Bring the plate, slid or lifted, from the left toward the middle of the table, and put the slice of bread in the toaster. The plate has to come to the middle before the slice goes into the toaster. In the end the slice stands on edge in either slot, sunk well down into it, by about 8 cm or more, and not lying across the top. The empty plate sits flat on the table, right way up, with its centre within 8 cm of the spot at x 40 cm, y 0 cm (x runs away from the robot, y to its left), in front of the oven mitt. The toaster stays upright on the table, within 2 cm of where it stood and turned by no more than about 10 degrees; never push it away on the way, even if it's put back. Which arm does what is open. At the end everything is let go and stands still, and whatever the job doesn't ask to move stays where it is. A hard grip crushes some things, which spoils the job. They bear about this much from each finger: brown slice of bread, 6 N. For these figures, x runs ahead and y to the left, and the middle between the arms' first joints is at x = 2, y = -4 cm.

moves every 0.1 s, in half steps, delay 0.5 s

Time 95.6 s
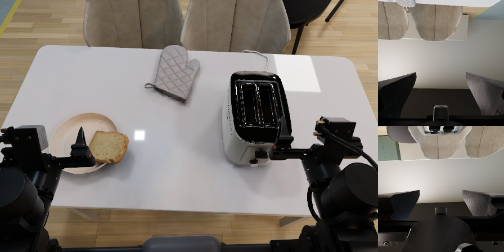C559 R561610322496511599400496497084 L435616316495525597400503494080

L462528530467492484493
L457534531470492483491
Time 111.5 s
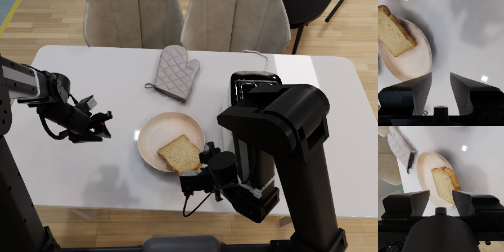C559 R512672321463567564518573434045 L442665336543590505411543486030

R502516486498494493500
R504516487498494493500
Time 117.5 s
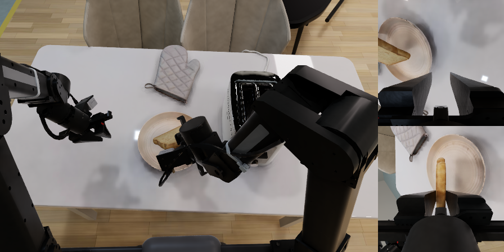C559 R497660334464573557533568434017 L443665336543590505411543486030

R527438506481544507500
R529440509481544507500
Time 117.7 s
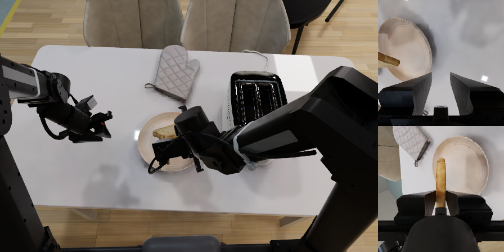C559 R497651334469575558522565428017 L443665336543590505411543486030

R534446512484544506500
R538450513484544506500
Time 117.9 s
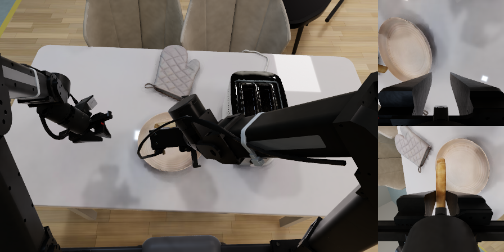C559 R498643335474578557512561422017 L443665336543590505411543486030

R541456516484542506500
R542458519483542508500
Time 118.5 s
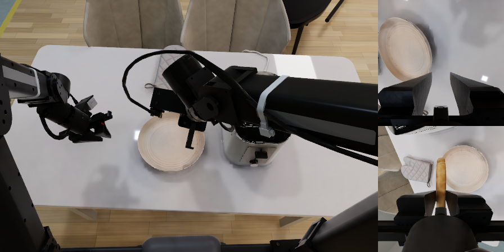C559 R505626337489586550476547415017 L443665336543590505411543486030

R557482527483542508500
R557484527483540508500
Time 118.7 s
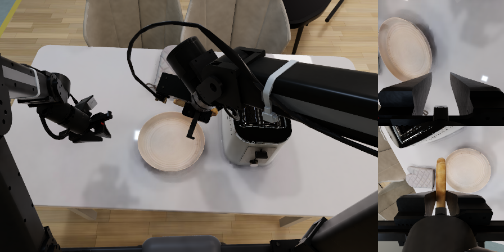C559 R509622340494588548464543417017 L443665336543590505411543486030

R558488530483540508500
R558492530483540508500
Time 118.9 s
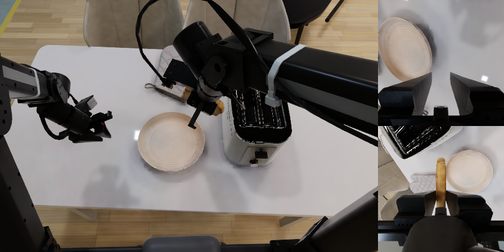C559 R512620342497589545455539419017 L443665336543590505411543486030

R560496530483540508500
R560498530483540508500
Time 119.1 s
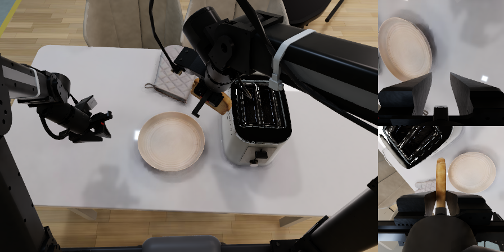C559 R518617345501592539441532426017 L443665336543590505411543486030

R559502528483540508500
R557504527483540508500
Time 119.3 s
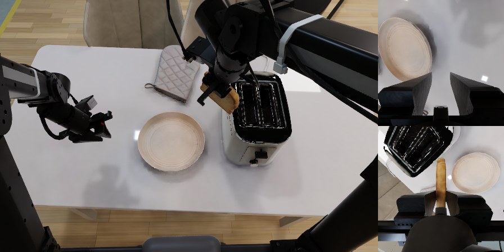C559 R523616348503594534431527432017 L443665336543590505411543486030

R551506524483540508500
R542506519486536506500
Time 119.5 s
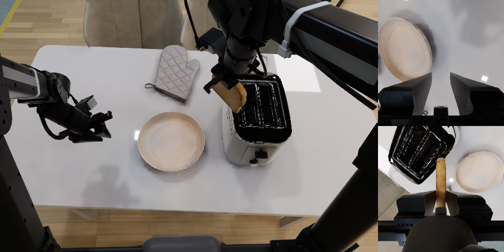C559 R529616351504596529423521440017 L443665336543590505411543486030

R530506511488526505500
R523506507489524503500
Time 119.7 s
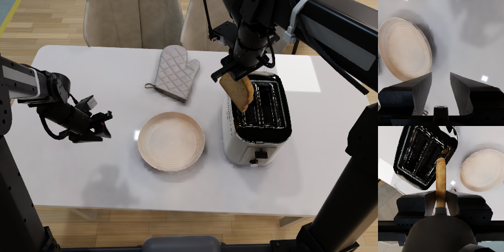C559 R534616355505597523415517450017 L443665336543590505411543486030

R521506508489524503500
R521506506491524503500
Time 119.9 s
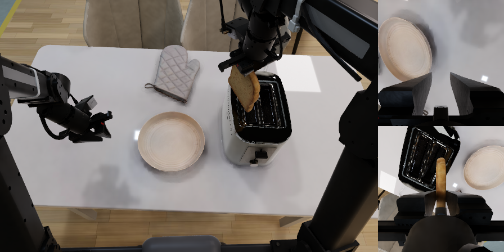C559 R539616358505598518409512460017 L443665336543590505411543486030

R518504503493518502500
R514504502493518502500
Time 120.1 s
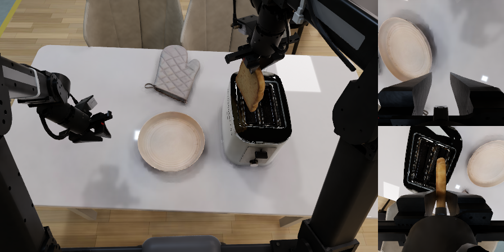C559 R543617360505599513405509470017 L443665336543590505411543486030

R512506503491520503500
R512508503488522505500
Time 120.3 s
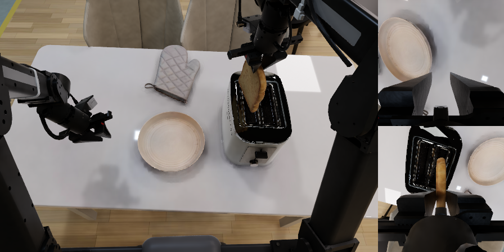C559 R544617361504599511404507475017 L443665336543590505411543486030

R510506501491516502500
R511504499494514500500
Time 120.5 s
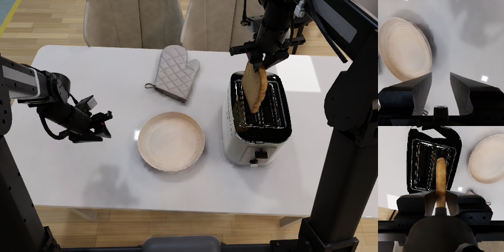C559 R547618362503600507402505483017 L443665336543590505411543486030

R509502498494512500500
R506502500496508501500
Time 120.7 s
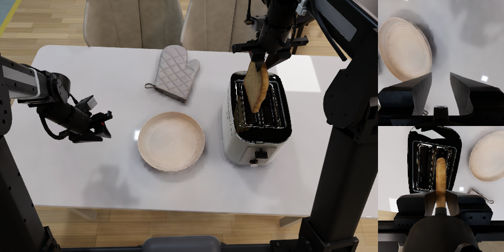C559 R548619362503600505401503488017 L443665336543590505411543486030

R505502497
R503500497
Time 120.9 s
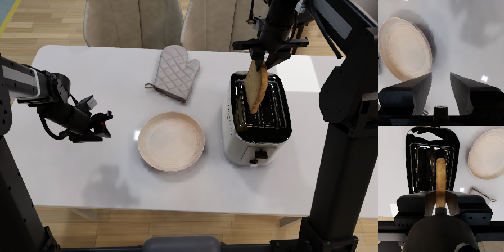C559 R548620363501600502400501494017 L443665336543590505411543486030

R503500497
R503500497
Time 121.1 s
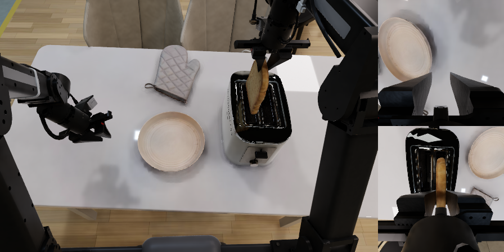C559 R549620363501600501400501498017 L443665336543590505411543486030

hold
hold
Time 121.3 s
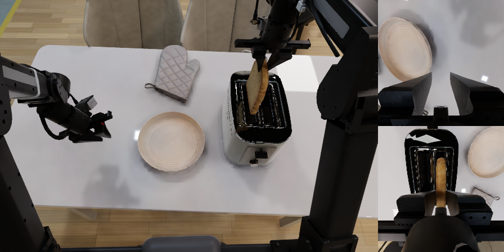C559 R549620363500600500400500500017 L443665336543590505411543486030

hold
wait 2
R504506501498502499500
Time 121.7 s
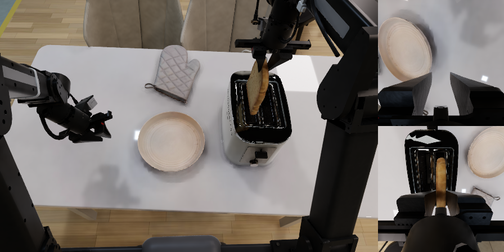C559 R549620363500600499400500501017 L443665336543590505411543486030

R506514502498504499500
R505532504
R503548505500504500500
R502564507
R500572508
R499556510
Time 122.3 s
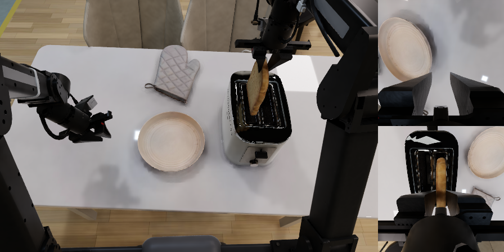C559 R549621363500600498400500501017 L443665336543590505411543486030

R500558500
R499552502
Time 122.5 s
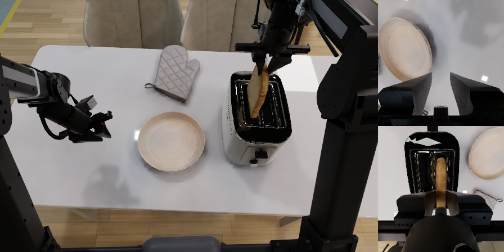C559 R550624362500600497400500502017 L443665336543590505411543486030

R499550502
R499542504
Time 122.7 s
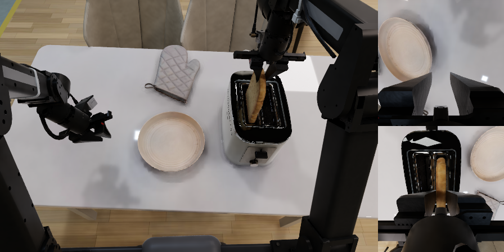C559 R550629362500600496400501503017 L443665336543590505411543486030

R499532504
R499526504
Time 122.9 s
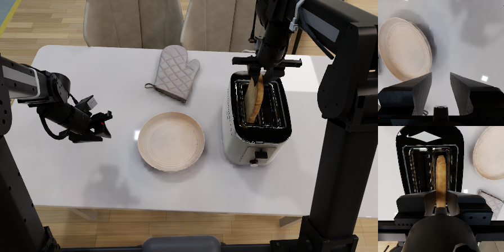C559 R550636364500600498400500504017 L443665336543590505411543486030

R501522504
R501518504
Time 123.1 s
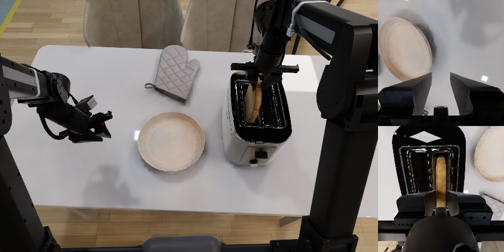C559 R550639363500600498400500504017 L443665336543590505411543486030

R499518502
R499518502
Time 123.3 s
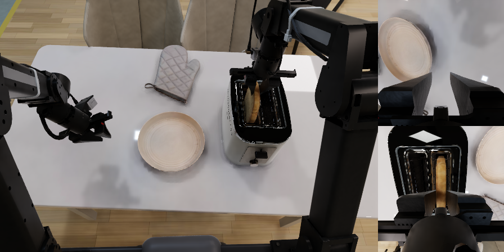C559 R550644363500600497400501504017 L443665336543590505411543486030

R499518502
R499514502
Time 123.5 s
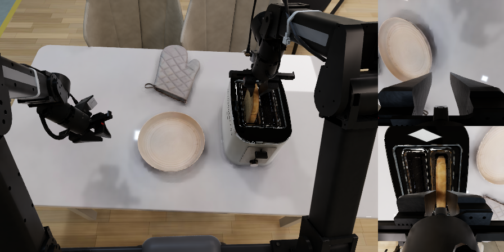C559 R550646363500600498400500504017 L443665336543590505411543486030

R499508502
hold
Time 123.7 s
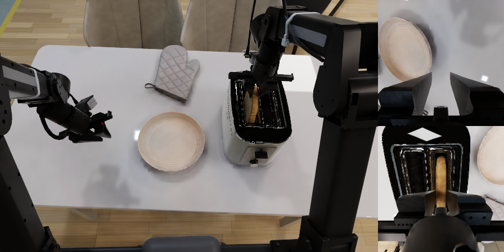C559 R550648363500600498400500504017 L443665336543590505411543486030

hold
hold
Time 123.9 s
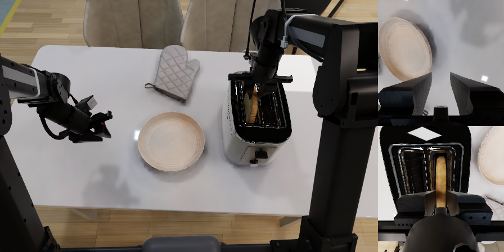C559 R550649363500600498400500504017 L443665336543590505411543486030

hold
R500500500500500500520
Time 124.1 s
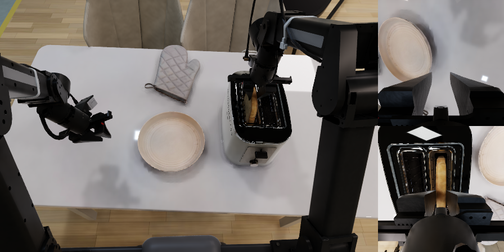C559 R550650363500600498400500504017 L443665336543590505411543486030

R500500500500500500520
R500500500500500500512
hold
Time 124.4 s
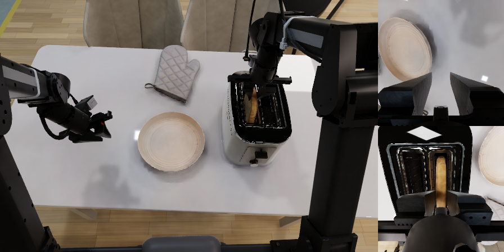C559 R550651363500600498400500504017 L443665336543590505411543486030

hold
hold
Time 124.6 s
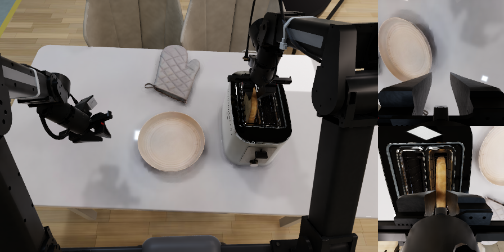C559 R550651363500600498400500504020 L443665336543590505411543486030

hold
R500478500
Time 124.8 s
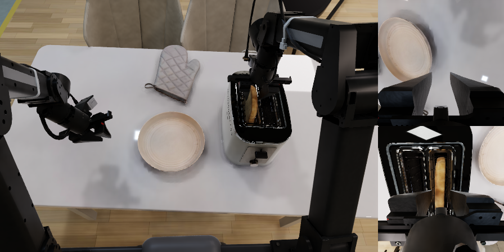C559 R550651363500600498400500504035 L443665336543590505411543486030

R500456500
R501416498
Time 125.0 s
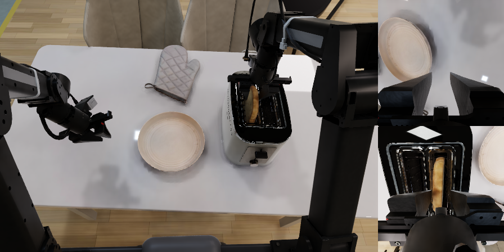C559 R550651363500600498400500504036 L443665336543590505411543486030

R501388498
R502400494
R502426488
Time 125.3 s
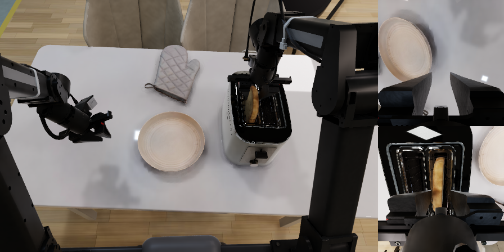C559 R550650363500600498400500504036 L443665336543590505411543486030

R502466488
R500486492
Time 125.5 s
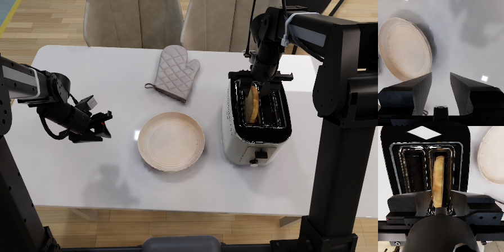C559 R550646364500600499400500504036 L443665336543590505411543486030

R500498494
hold
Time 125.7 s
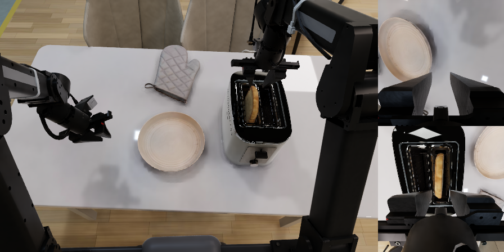C559 R550635365500600500400500504036 L443665336543590505411543486030

hold
hold
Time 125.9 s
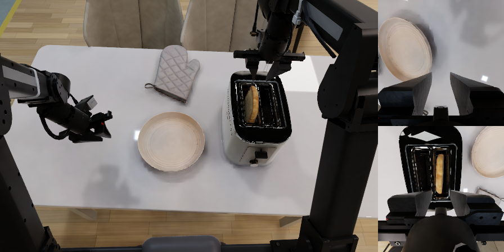C559 R550630364500600500400500504036 L443665336543590505411543487030

hold
hold
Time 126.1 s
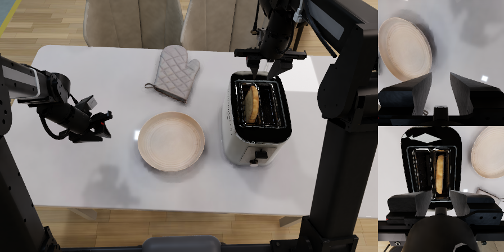C559 R550628364500600499400500504036 L443665336543590505411543487030

hold
hold
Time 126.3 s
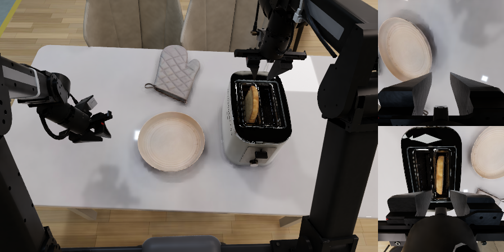C559 R551629364500600498400500504036 L443665336543590505411543487030

hold
hold
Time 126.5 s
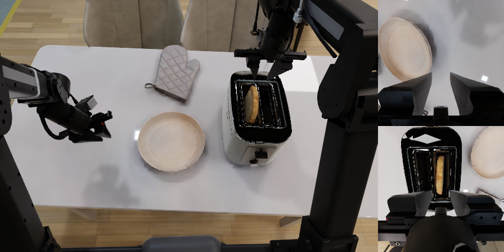C559 R550629364500600498400500504036 L443665336543590505411543487030

hold
hold
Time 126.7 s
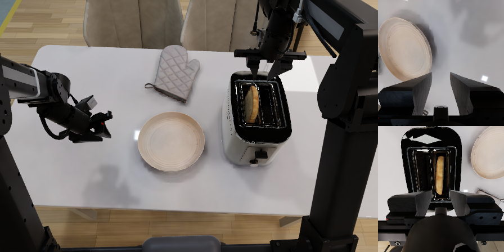C559 R550629363500600498400500504036 L443665336543590505411543487030

hold
hold
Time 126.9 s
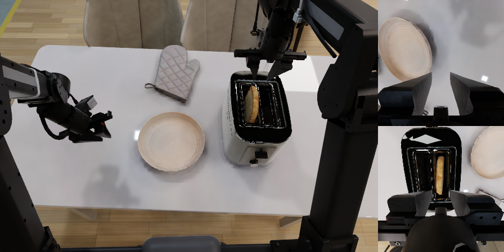C559 R550629363500600498400500504036 L443665336543590505411543487030

hold
hold
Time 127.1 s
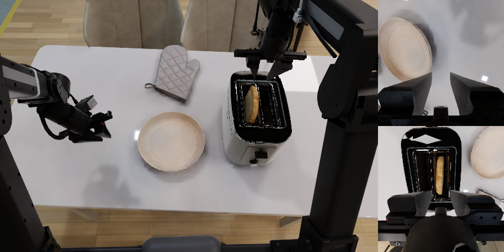C559 R550628363500600498400500504036 L443665336543590505411543487030

done
